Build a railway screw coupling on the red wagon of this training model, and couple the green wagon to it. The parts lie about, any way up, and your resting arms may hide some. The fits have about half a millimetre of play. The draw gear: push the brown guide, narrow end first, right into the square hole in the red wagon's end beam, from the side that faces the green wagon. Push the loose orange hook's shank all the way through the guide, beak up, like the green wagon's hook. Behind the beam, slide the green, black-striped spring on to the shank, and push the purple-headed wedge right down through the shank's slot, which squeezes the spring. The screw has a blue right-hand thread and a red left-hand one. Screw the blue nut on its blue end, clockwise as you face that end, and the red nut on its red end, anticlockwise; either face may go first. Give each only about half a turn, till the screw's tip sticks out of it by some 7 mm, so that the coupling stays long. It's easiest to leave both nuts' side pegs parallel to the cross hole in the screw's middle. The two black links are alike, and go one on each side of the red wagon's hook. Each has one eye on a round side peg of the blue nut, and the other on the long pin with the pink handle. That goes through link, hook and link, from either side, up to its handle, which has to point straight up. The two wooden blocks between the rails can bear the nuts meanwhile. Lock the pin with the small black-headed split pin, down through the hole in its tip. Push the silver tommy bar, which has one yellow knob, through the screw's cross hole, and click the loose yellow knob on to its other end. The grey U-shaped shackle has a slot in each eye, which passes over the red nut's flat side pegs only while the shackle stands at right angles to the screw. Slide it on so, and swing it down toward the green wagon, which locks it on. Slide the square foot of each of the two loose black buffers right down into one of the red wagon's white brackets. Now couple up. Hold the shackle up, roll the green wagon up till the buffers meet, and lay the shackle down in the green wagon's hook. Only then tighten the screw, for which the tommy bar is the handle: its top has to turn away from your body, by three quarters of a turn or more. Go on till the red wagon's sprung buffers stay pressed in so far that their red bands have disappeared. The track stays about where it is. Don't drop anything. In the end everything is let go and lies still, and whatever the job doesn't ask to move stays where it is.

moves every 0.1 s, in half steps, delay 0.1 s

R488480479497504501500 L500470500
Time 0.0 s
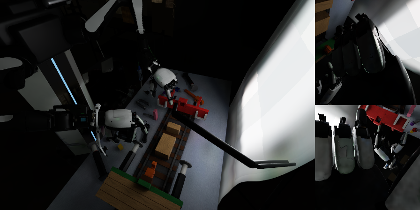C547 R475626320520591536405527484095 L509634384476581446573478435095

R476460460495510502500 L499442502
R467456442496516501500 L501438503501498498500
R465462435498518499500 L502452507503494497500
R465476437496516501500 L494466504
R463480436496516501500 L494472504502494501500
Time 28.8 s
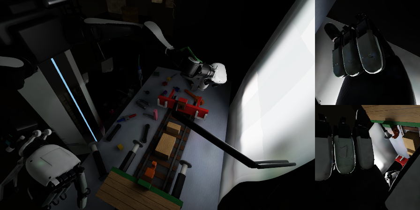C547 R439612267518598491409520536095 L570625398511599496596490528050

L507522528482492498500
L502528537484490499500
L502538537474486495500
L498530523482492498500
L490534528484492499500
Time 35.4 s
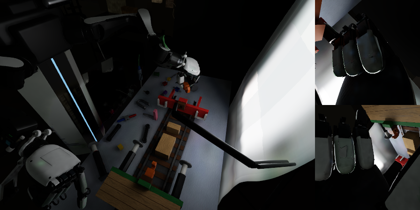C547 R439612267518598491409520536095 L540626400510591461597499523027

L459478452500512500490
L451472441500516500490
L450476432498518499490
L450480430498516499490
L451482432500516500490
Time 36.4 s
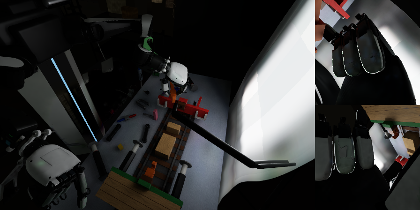C547 R439612267518598491409520536095 L519618372501592461600499499027

L461504423501520498490
L465510424502520501490
L471516424502520501490
L474518423500520500490
L481528426500522500490
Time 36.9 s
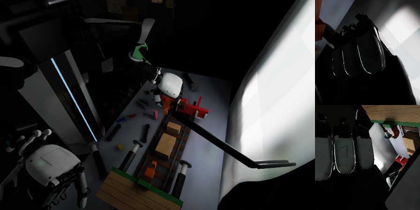C547 R439612267518598491409520536095 L511621355495593463599499484027

L489538428503522499490
L496544433503522499490
L509548450502520501490
L520546467502518501490
L526540481501514498490
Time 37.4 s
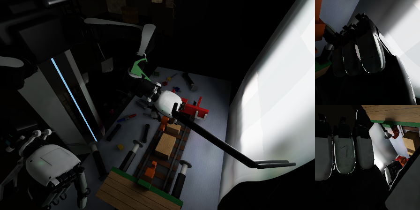C547 R439612267518598491409520536095 L511632342487593466594500465027

L525532488501510498490
L518526489500508500490
L513514492
L510508501
L511506506500502500490
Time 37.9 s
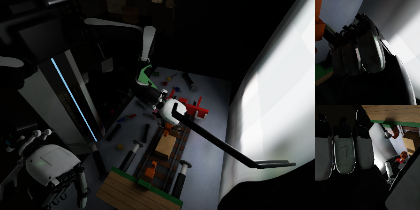C547 R439612267518598491409520536095 L515637341486594468592500461027

L512506508
L513506511501502498490
L514506513
L514504513
L511502510498502499490
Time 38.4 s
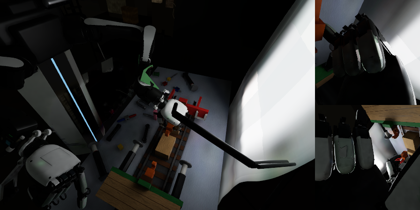C547 R439612267518598491409520536095 L517639342485594469591500459027

L507500505
L504498501
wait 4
L504496501500498500490
L506496502500496500490
L506496502
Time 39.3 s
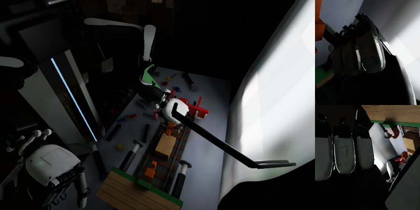C547 R439612267518598491409520536095 L518639343486594468591500459027

L504496501498496499490
L504498501
L505498504500496500490
L503498503
hold
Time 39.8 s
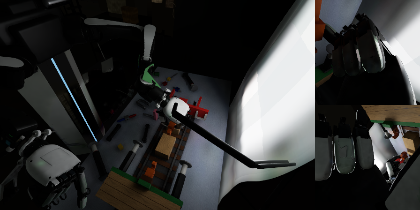C547 R439612267518598491409520536095 L519639344486593467592499460027

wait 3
L501502503
L501504503
L501504504
L500504506
L502504507
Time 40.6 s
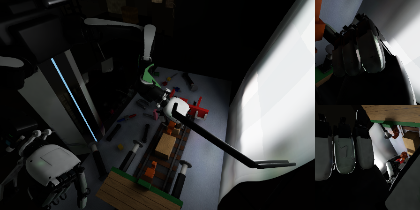C547 R439612267518598491409520536095 L519639344486593467592500462027

L501504504501502498490
L499504502
hold
hold
hold
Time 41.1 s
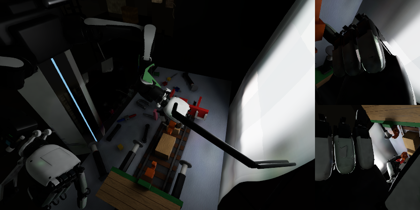C547 R439612267518598491409520536095 L519639345487594467592499461027

L501502504502502501490
L501502509
L502500511
L503500510
L505500510
L503502510
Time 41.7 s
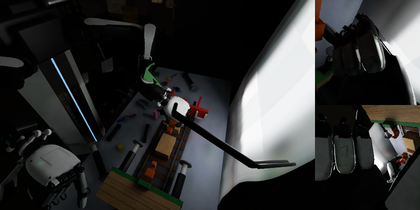C547 R439612267518598491409520536095 L520639346487594467592499460027

L503502510
L503500510
L502500505
hold
hold
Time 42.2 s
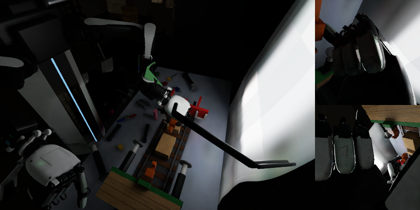C547 R439612267518598491409520536095 L520639348486594467592499460027

hold
L504502512
L510502525
L516500533
L518500534
L518500534
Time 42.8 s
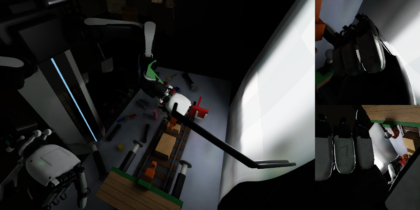C547 R439612267518598491409520536095 L522639352486594467592500460027

L516500533
L515500531
L514500528
L511500523
L506500513
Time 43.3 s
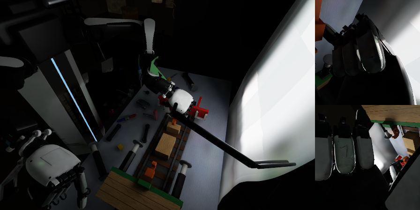C547 R439612267518598491409520536095 L525640359486594467592500460027

L505498510
L505500510
L507500515
L509500518
L506500513
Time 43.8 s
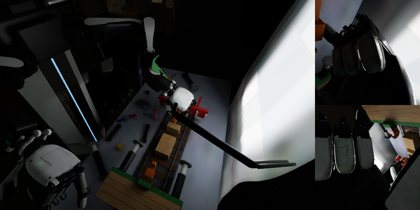C547 R439612267518598491409520536095 L526639361486594467592500460027

L504500506
hold
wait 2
L503500510
L508500520
L514500528
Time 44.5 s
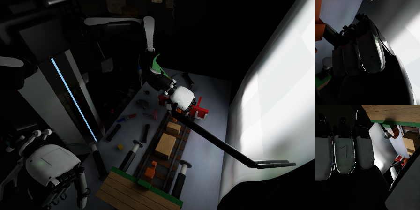C547 R439612267518598491409520536095 L527640362486593467592500460027

L516500533
L515500531
L512498525
L510498520
L507500517
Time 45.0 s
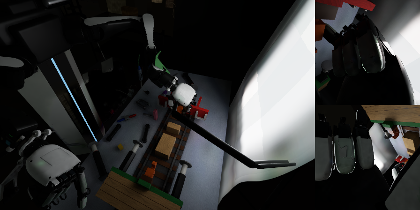C547 R439612267518598491409520536095 L530640369486594467592500460027

L507500515
L507500515
L507498515
L505498510
L504498506
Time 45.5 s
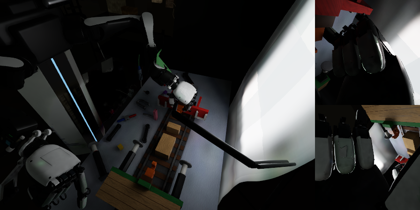C547 R439612267518598491409520536095 L531640371486593467591500459027

L504500506
L504500506
L504500506
L504500506
L504500506
L502500505
L502500505
L503500503
L503500503
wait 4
L501500503502498501518
L501500503502498501518
L501500503500498500515
L494500492497502501509
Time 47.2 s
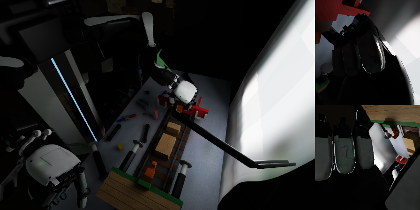C547 R439612267518598491409520536095 L532639373487594468592500461032

L493502491499504502507
L493502491499502502505
L494500492497502501505
L496500494
L497500497
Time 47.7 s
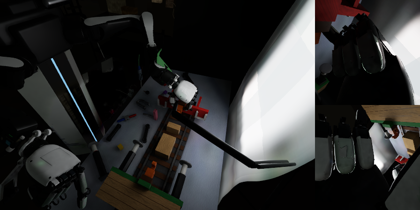C547 R439612267518598491409520536095 L532639372487594468592499461036

hold
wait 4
L499472502500500500510
L499442502500500500510
L511442523499484497508
L523460550498468495506
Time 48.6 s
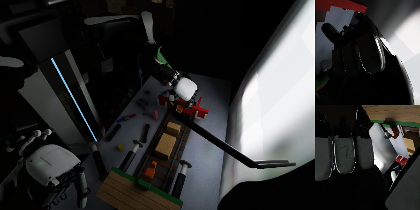C547 R439612267518598491409520536095 L532632373488594467593499462041

L521484575501464496505
L516490582504466495505
L510494563503476497500
L506498561503476497500
L506500570503474497500
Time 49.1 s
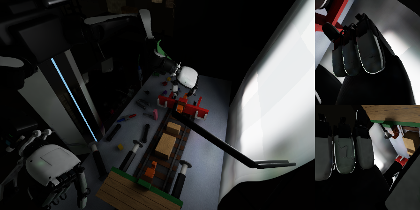C547 R439612267518598491409520536095 L535629387498594467599497486042

L505502572503476497500
L506504576503476497500
L502506579503476497500
L502508581503476497500
L501508583504476495500
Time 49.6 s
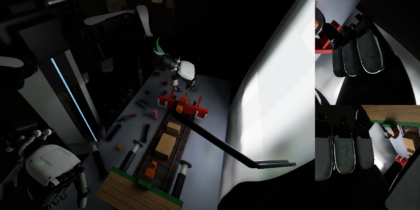C547 R439612267518598491409520536095 L536631405507594468600495508042

L499510582506476496500
L497510582505476498500
L496512579503476497500
L493512580503476497500
L493514582505478498500
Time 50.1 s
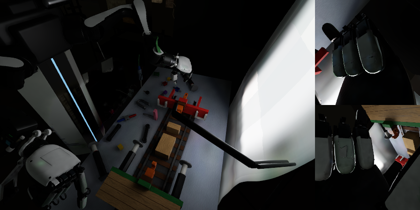C547 R439612267518598491409520536095 L535634421516594471596492527042

L493514582505478498500
L493514582505478498500
L492514580505478498500
L490516579505478498500
L487518580505476498500
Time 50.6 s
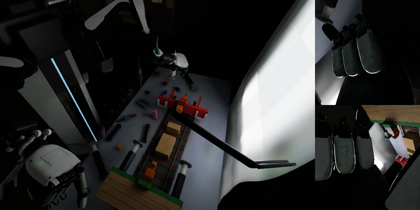C547 R439612267518598491409520536095 L534639439523594476589490544042

L488516578505478498500
L487518576505478498500
L485522575505476498500
L484524571506478500500
L482524570506478500500
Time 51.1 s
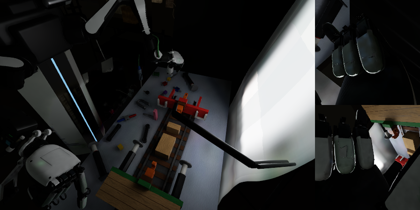C547 R439612267518598491409520536095 L529644459530594484576486563042

L479526567504476499500
L478524562504476499500
L477526562505476498500
L474528563503472497500
L477524549504478499500
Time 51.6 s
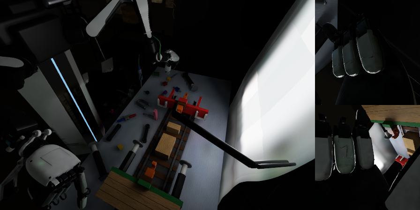C547 R439612267518598491409520536095 L524650474535593493559483579042

L475526542504476499500
L468532544503468497500
L457534538503464497500
L455532525503466497500
L473522512503480499500
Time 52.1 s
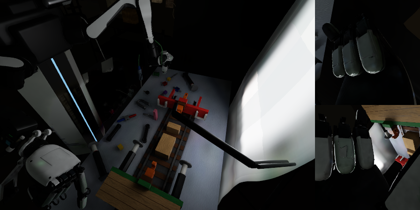C547 R439612267518598491409520536095 L516657483538592505535480592042

L475518500502482501500
L475514493503478499500
L474514491501476496500
L484512492501488498500
L487510494500494500500
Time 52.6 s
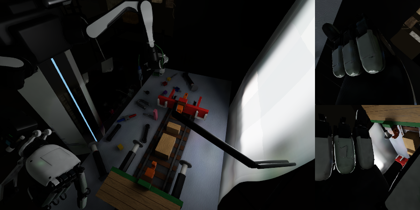C547 R439612267518598491409520536095 L510660483538592513520479596042

L486508497
L486508497500496500500
L484508497
L482508496499496502500
L482508496499496502500
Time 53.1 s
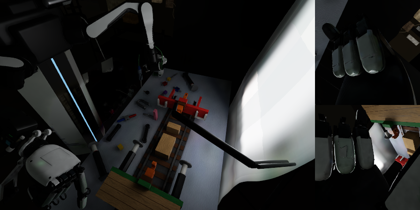C547 R439612267518598491409520536095 L507662482538591514517479596042

L484508497500496500500
L490504499
L494502500
hold
hold
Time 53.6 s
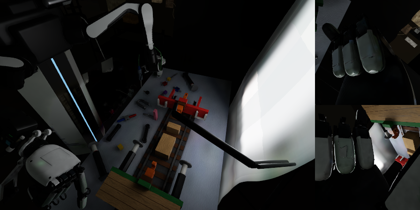C547 R439612267518598491409520536095 L505662482538591514515479597042

hold
L491506501
L482508502502502501500
L480510504
L480510502501504503500
L489506501
L489506501
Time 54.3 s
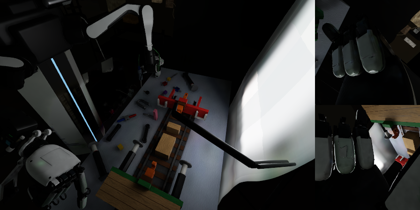C547 R439612267518598491409520536095 L502664483538591515516478596042

L489508501
L487510502
L489508501
L494504500499500502460
L498502499499500502460
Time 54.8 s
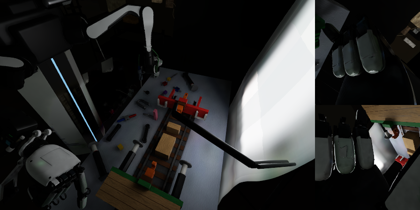C547 R439612267518598491409520536095 L500665483538591515516477596037

L501502498500500500471
L501502498500500500477
L501502498500500500477
L500500500500500500477
hold
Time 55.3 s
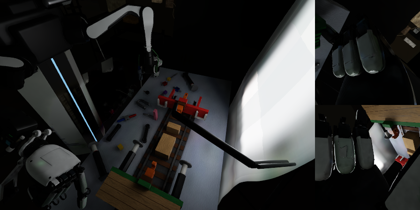C547 R439612267518598491409520536095 L500665483538591515516477596027

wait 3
R524512510509500499460 L503480499498502499490
R550526521518500496460 L507458498
R564526530522500491460 L508452501
R566524536520498492460 L535462497497510497490
R566526542519498494460 L553474487491518497490
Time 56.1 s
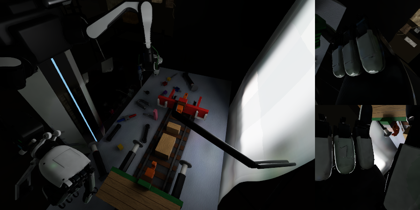C547 R446617271519598502409517539044 L501659483537592512520479596027

R565528544518496496460 L560482480489520494490
R566528548516496497472 L560480479489520494490
R566526548516496497488 L558482473489522496490
R565526550516496497500 L558480472491520497490
R565524552514498496500 L559480470491520495490
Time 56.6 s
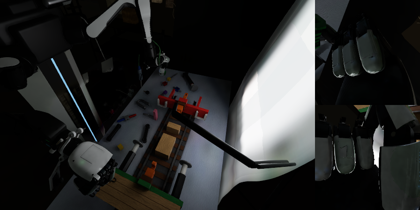C547 R459622280522597514409515540000 L513657476538592497536488592027

R564524554513498498500 L563480465491522495490
R559524554513496498500 L559480465491522495490
R561522557514496496500 L560480461491520495490
R561522555511496498500 L561480460493520495490
R558522554509496499500 L561482460491520495490
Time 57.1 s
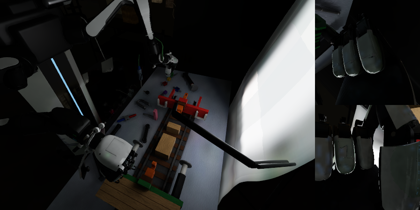C547 R473628292524594526410512541000 L528654465537591481555494583027

R559522556511498498500 L556482456493520495490
R559522561513498498500 L554482453493522495490
R556520558511496499500 L553486451493522495490
R556518559511496498500 L551486450495522496490
R557518562511498498500 L552484448495522496490
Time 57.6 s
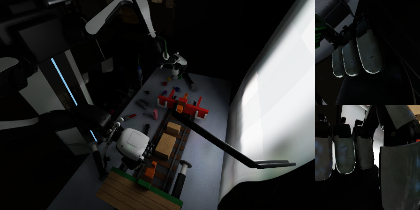C547 R486632304526590535410509542000 L540650454534589470571497570027

R554518559511498499500 L550486447493520495490
R554518563511498498500 L547486449495520496490
R556518564511498498500 L545484448497524497490
R552516563509496499500 L544486447495522496490
R552514564511498498500 L539486448496522494490
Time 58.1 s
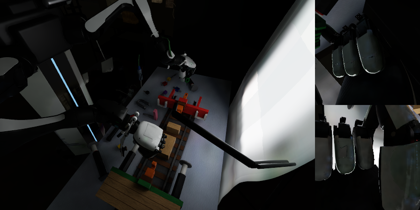C547 R496636315527586542410507542000 L550647442529588461583497556027

R551514566513498498500 L537486447498524495490
R548514563511498498500 L535488449499522496490
R549512566511498498500 L530488451498522495490
R549512568511496498500 L528490450499522496490
R549510568511498498500 L525490453501522496490
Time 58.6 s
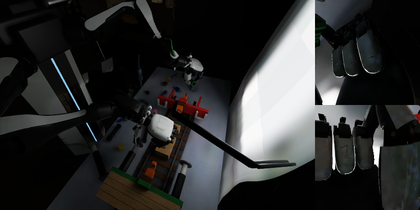C547 R509639330528581552410505542000 L559644428523586455593494536027

R545510571511498498500 L522490455499522496490
R544508574513498498500 L517490457499524496490
R541508571513496498500 L515490463502522494490
R541506571513498498500 L511490463505524493490
R540504573513498498500 L503492461505526493490
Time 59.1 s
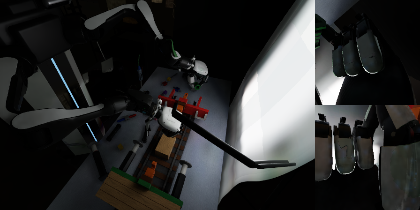C547 R518641343529575560409502542000 L562642419517586452598490518027

R532502562509498499500 L500494470504522495490
R522500548 L491494476505522493490
R515500535 L486494474507528492490
R515500531 L471498479511532491490
R515500531 L463498489512532489490
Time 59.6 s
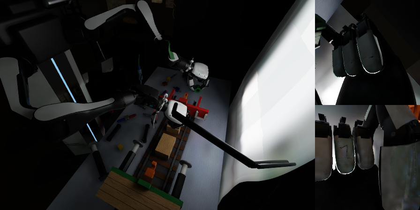C547 R523641354529571564409500541000 L561640410512587453598483494027

R509500522 L457500502512528489490
R504498512 L458500511511522491490
L464500513511516493490
L475498510508510494490
L484498503503506497490
